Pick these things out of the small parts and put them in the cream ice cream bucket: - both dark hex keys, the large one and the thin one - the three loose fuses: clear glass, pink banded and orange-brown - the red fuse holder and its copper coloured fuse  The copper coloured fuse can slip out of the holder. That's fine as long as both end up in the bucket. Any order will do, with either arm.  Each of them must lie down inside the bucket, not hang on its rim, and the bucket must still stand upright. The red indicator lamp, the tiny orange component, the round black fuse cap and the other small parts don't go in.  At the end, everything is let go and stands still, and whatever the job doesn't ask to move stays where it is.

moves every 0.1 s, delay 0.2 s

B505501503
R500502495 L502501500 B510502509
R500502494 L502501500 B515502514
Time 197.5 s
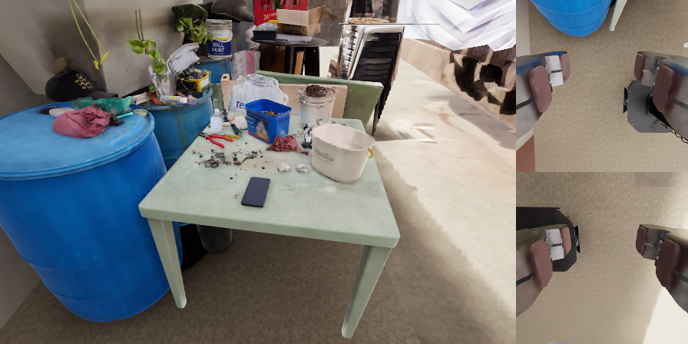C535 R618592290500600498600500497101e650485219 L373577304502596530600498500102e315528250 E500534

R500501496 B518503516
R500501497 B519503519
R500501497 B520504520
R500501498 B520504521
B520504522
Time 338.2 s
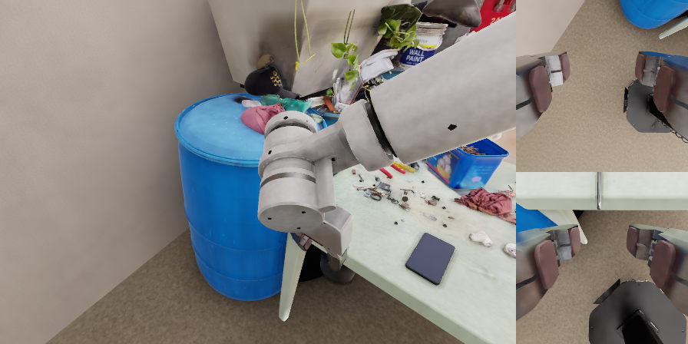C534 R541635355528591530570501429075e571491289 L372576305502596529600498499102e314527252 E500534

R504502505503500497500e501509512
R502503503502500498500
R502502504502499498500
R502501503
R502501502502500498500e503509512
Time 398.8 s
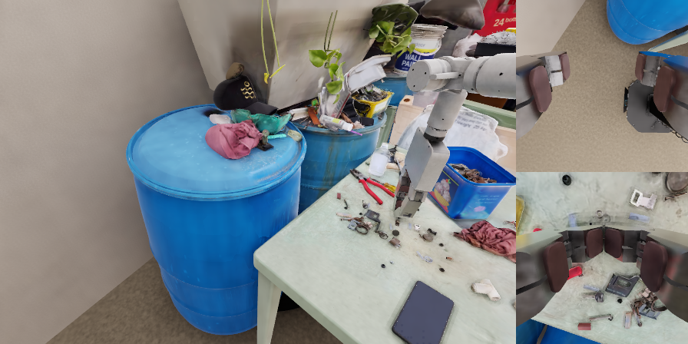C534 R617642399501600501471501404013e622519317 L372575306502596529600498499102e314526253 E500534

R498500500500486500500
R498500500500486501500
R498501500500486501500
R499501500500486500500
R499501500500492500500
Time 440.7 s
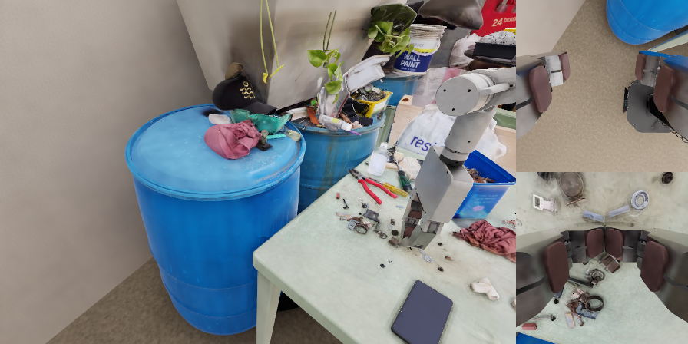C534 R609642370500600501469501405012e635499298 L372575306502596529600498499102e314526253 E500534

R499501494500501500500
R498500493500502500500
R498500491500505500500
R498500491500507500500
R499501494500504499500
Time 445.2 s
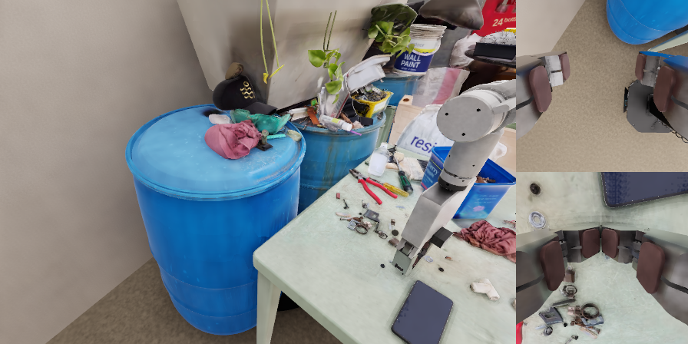C534 R596642348501600501415501447012e621484286 L372575306502596529600498499102e314526253 E500534

hold
hold
hold
R500500500
hold
R500499500
R500498500
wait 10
R497501497
R494502494500502500500
R494501493
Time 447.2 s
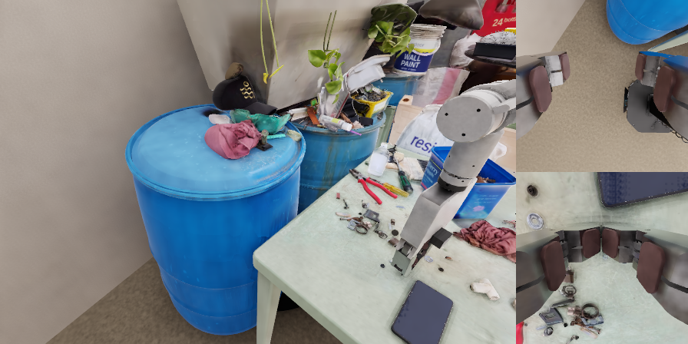C534 R595642348500600501414501448012e620484285 L372575306502596529600498499102e314526253 E500534

R494500495500502500500
R493500495
R493500495500502500500
R493501495
R493501495500502500500
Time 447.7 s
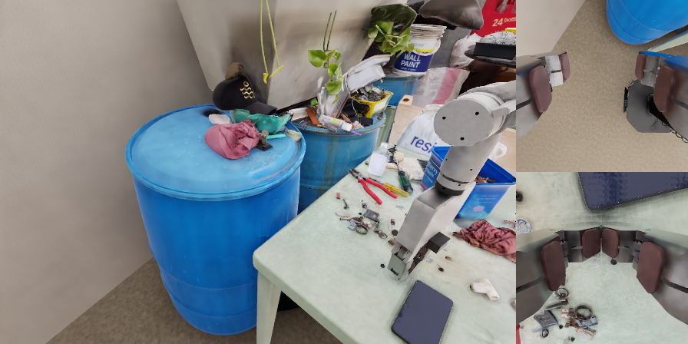C534 R592642345500600501413501451012e618483284 L372575306502596529600498499102e314526253 E500534

R492500495
R492500495500502500500
R492500497500503500500
R492500497
R492500497500502500500
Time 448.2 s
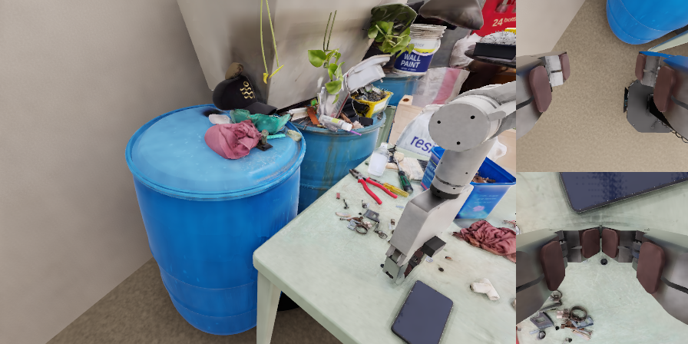C534 R588642343500600501411501455012e615482283 L372575306502596529600498499102e314526253 E500534

R491501497
R491501498500502500500
R491500498
R491500499500502500500
R480506491499503501500e488500503
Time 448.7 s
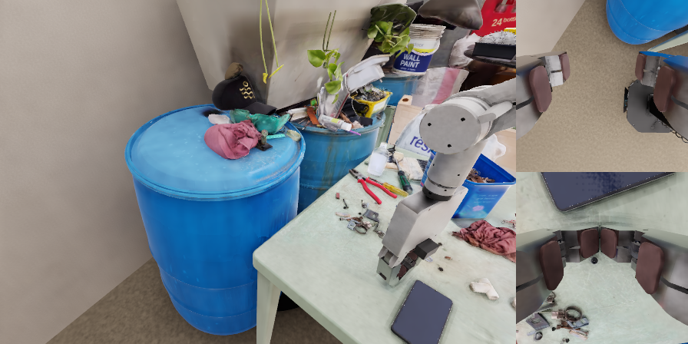C534 R584642342500600501409501458012e611481283 L372575306502596529600498499102e314526253 E500534

R486502497
R491500500500502500500
R491500500
R492501501500502500500
R495500501
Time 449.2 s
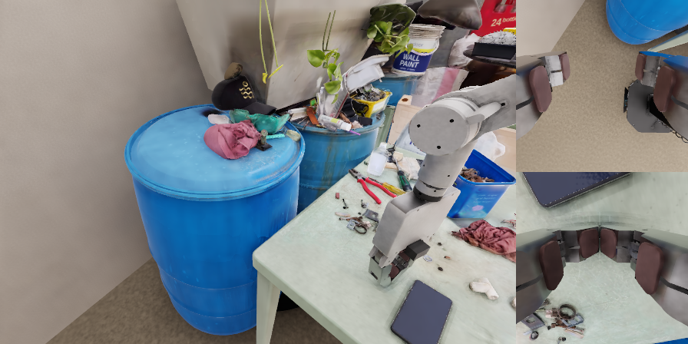C534 R579642341500600501408501462012e608481283 L372575306502596529600498499102e314526253 E500534

R495500501
R493500501500501500500e502502504
R494500501e502502504
R494501500500501500500
R495500500
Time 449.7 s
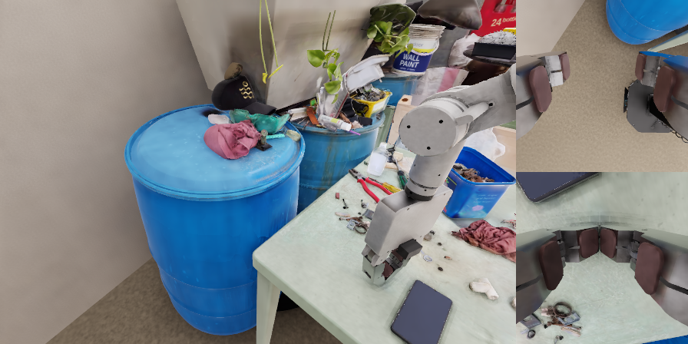C534 R575642342500600501407501463012e606481284 L372575306502596529600498499102e314526253 E500534

R495500501500502500500
R496501501
R497500500
R496500500
R496500500e503502503
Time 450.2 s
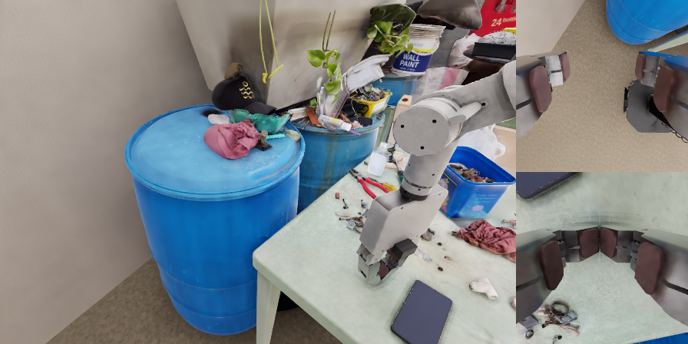C534 R573642342500600501406501466012e605482285 L372575306502596529600498499102e314526253 E500534

R497500501500501500500e504502503
R497501500
R498501500
hold
R498500500
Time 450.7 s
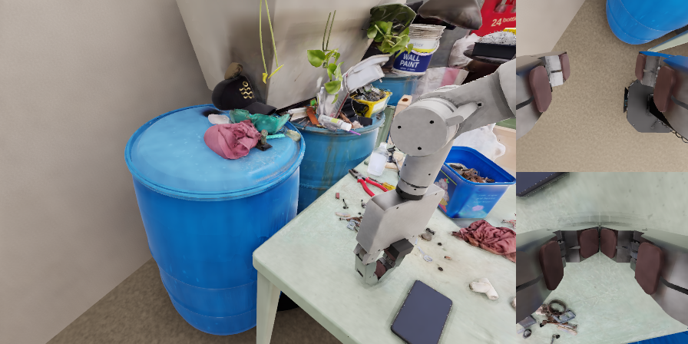C534 R572642342500600501406501466012e605482286 L372575306502596529600498499102e314526253 E500534

R497500500500501500500
R497500501
R498500501
R498500500500501500500
R497500500
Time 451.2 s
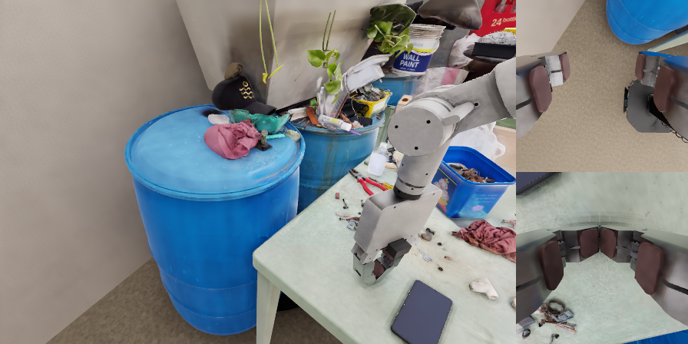C534 R571642342500600501406501467012e604482286 L372575306502596529600498499102e314526253 E500534

R497501500
R498501500
hold
hold
hold
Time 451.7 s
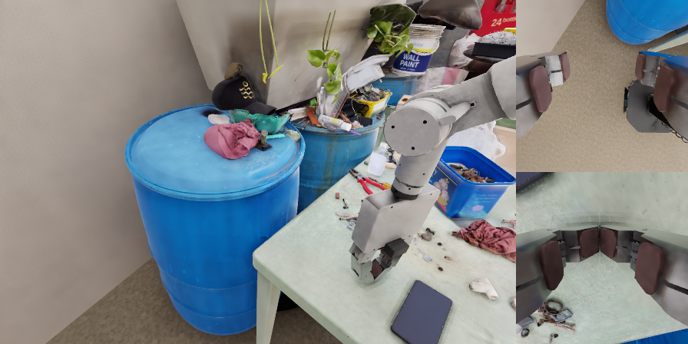C534 R570642342500600501405501468012e603482286 L372575306502596529600498499102e314526253 E500534

hold
hold
hold
R500499500
R500498500
R501498500
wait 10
R496501501
R492501502
R491501502
R492501502
R492500502
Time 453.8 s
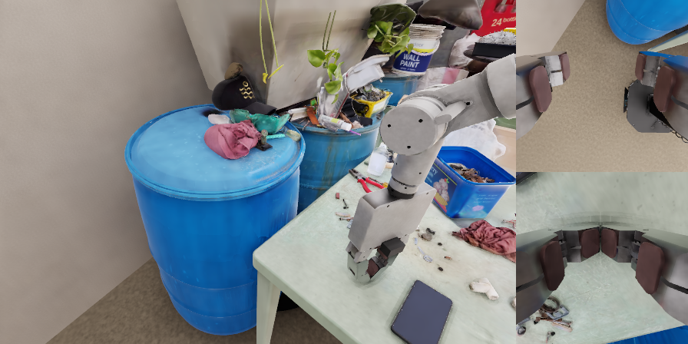C534 R567642343500600502405500468012e602482287 L372575306502596529600498499102e314526253 E500534

R491501502
R491501502500501500500
R491501502e500504506
R491500502e501504507
R490501501
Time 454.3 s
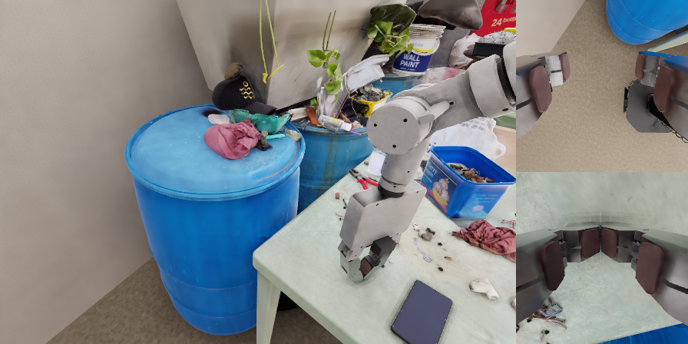C534 R563642344500600501405501469012e599483288 L372575306502596529600498499102e314526253 E500534

R491501502
R491500502
R483504498e491505507
R487503499499501500500
R490502501
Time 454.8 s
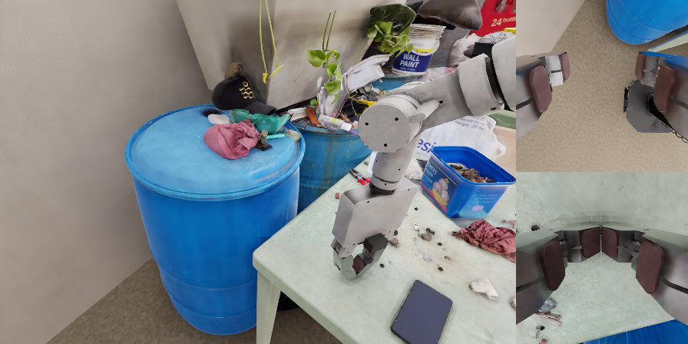C534 R559641345500600502405501469012e599485290 L372575306502596529600498499102e314526253 E500534

R491501501
R491501500
R491501500
R491501500
R490500500
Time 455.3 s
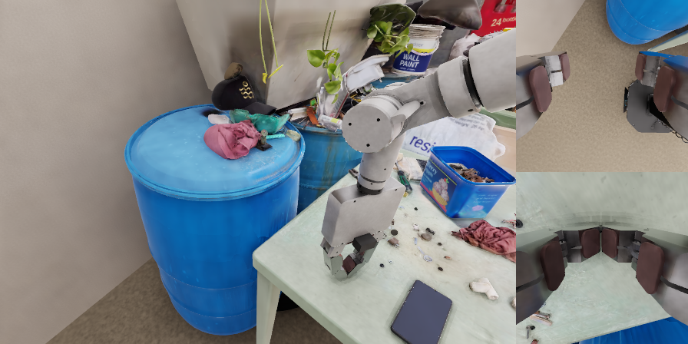C534 R554642346500600501405501470012e595486292 L372575306502596529600498499102e314526253 E500534

R490500500
R491501500500501500500
R491500500
R491500499
R494501499
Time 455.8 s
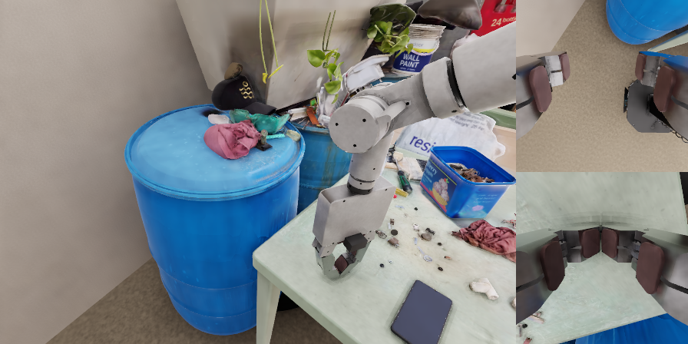C534 R550642346500600501404501471012e592487293 L372575306502596529600498499102e314526253 E500534

R496500499e502502503
R494500499e501502503
R493501498
R495501499
R495500499
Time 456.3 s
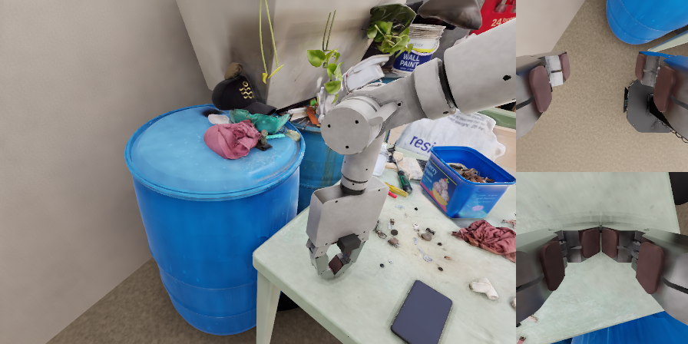C534 R546642346500600501404501471012e591488294 L372575306502596529600498499102e314526253 E500534

R495500499
R495501499
R496501499500501500500
R496500499
R497500499
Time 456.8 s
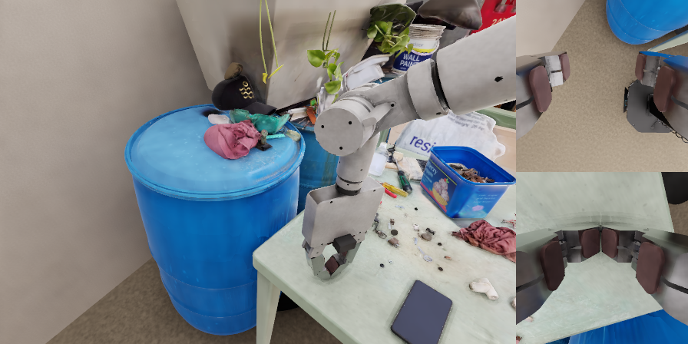C534 R544642346500600501404501471012e589488294 L372575306502596529600498499102e314526253 E500534

R497500499
R497500499
R497501499
R498501499
R498500499e504502503
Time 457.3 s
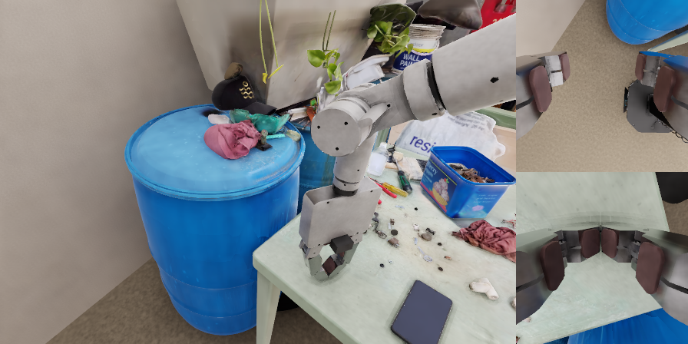C534 R542642345500600501404501472012e588488294 L372575306502596529600498499102e314526253 E500534

R498500499e504502503
R497500498
R497500499
R497501499
R498501499
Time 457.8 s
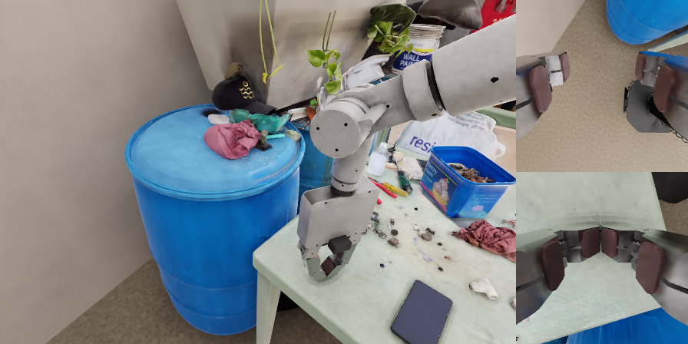C534 R541642345500600501404501472012e589489294 L372575306502596529600498499102e314526253 E500534

R498500500
R498500499
hold
hold
hold
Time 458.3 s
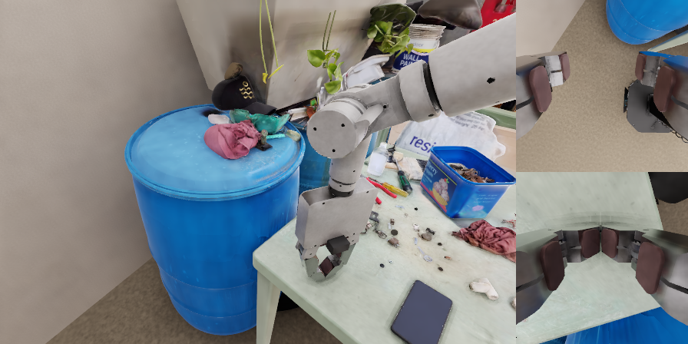C534 R540642345500600501404501472012e588489294 L372575306502596529600498499102e314526253 E500534

hold
hold
hold
R500499500
R501498500
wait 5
R499498500
R499496500
R501497501500492500500
R504499502500485500500
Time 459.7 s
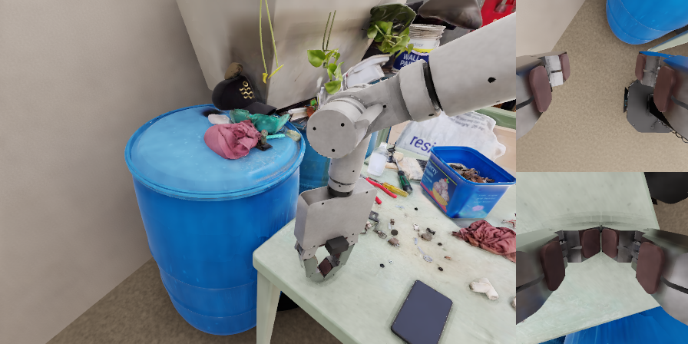C534 R539642344500600501404500471012e588489294 L372575306502596529600498499102e314526253 E500534

R504500502500484500500
R503500502500485500500
R502500501500490500500
R502501501500491500500
R502501501500489500500
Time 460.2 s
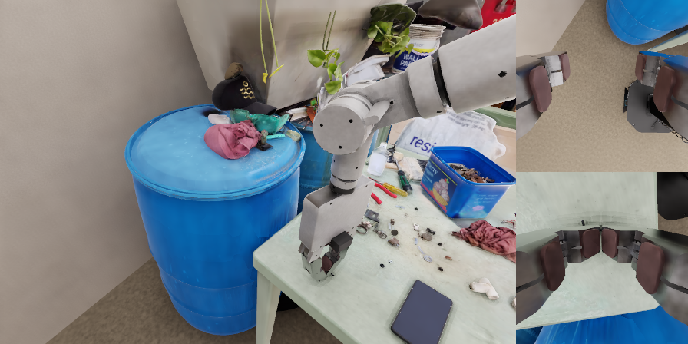C534 R540641345500600501414500450012e592489296 L372575306502596529600498499102e314526253 E500534

R502500501500490500500
R501500500500494500500
R502500500500494500500
R502500501500491500500
R502500502500491500500
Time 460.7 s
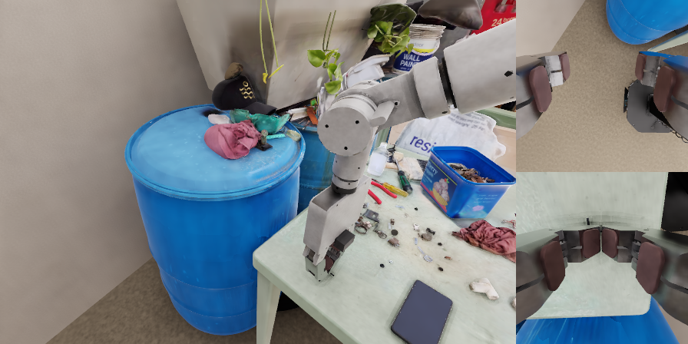C534 R541641345500600501423501436012e594490297 L372575306502596529600498499102e314526253 E500534

R502500501500493500500
R501501500500496500500
R500502500
R501503500
R501502500
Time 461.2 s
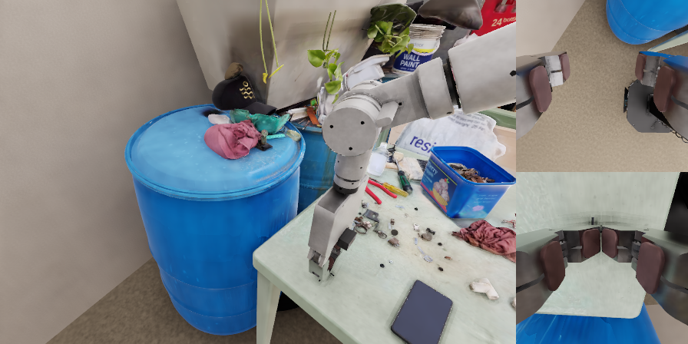C534 R542641346500600501431501428012e596491298 L372575306502596529600498499102e314526253 E500534

R500502500
R500502500
hold
hold
hold
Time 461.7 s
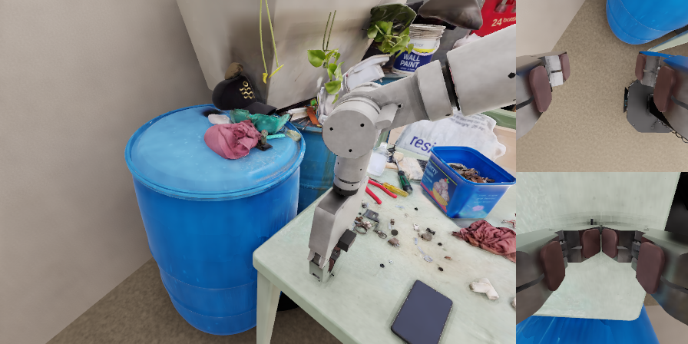C534 R542642345500600501431501428012e596491299 L372575306502596529600498499102e314526253 E500534

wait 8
R498501497
R495501495499501501500
R494501494
R493500494
R493500493
R493500493
R494500494500501500500
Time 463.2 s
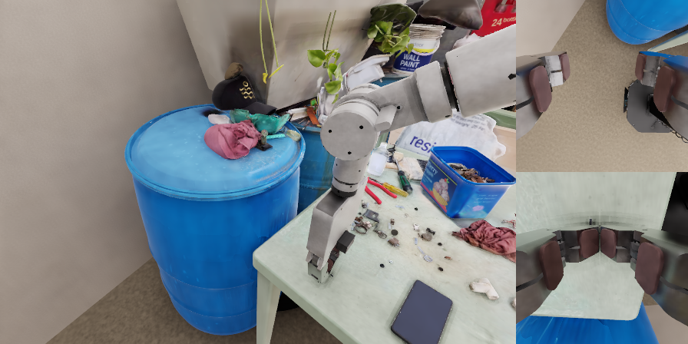C534 R541642344500600501431501428012e595491298 L372575306502596529600498499102e314526253 E500534

R494500493
R494500493
R493500493
R493500494500501500500
R494500494
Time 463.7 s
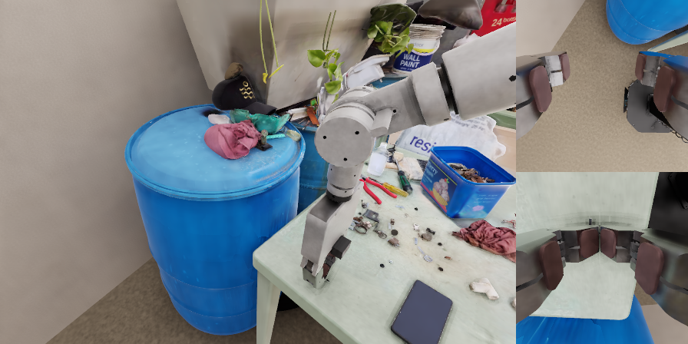C534 R537642341500600501430500428012e593490297 L372575306502596529600498499102e314526253 E500534

R494500494
R494501494
R496501496
R496500496
R495500495500501500500
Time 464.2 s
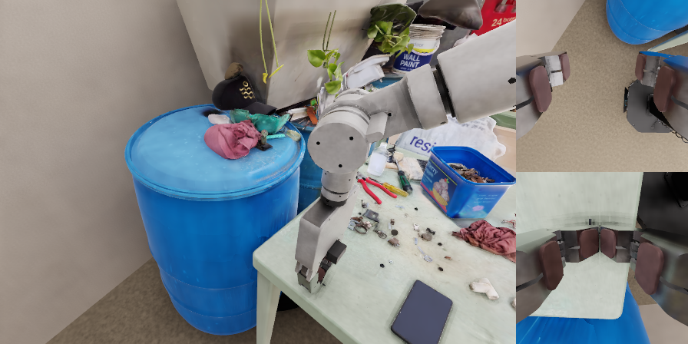C534 R534642338500600501430501429012e591489296 L372575306502596529600498499102e314526253 E500534

R496500495
R496500496
R496500497
R497500496
R497500497
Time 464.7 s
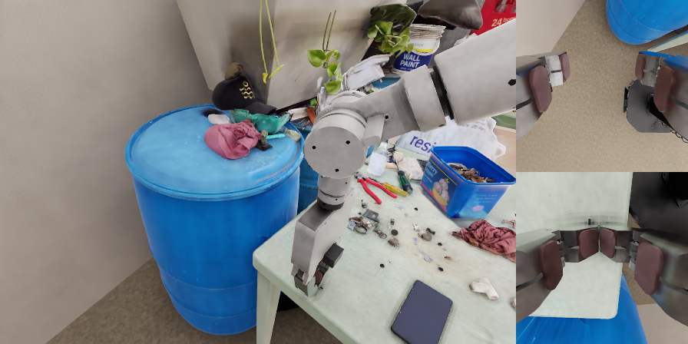C534 R532642336500600501429501430012e589489295 L372575306502596529600498499102e314526253 E500534

R497500497
R497500497
R498500497500501500500
R498500498
R498500498e502502504
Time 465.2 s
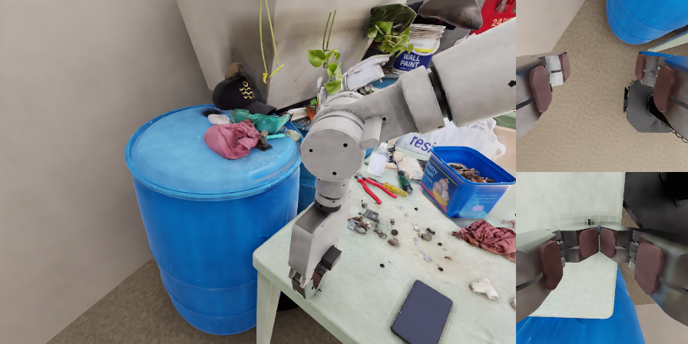C534 R531642335500600501429500430012e588489294 L372575306502596529600498499102e314526253 E500534

R498500498e503503504
R498500498
R498500499
R498500498
R498501498
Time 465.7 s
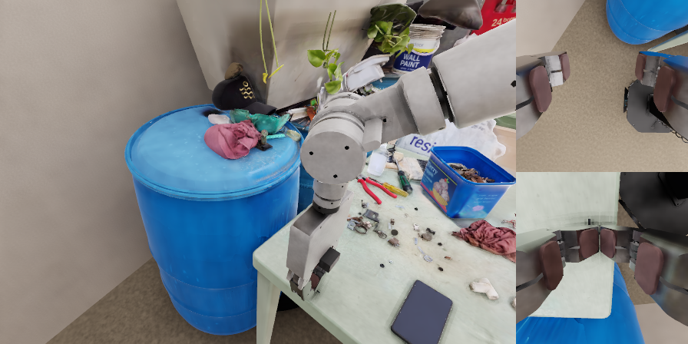C534 R530642334500600501429500430012e588489295 L372575306502596529600498499102e314526253 E500534

R498501498
R498500498
R498500498
R498500498
R499500498
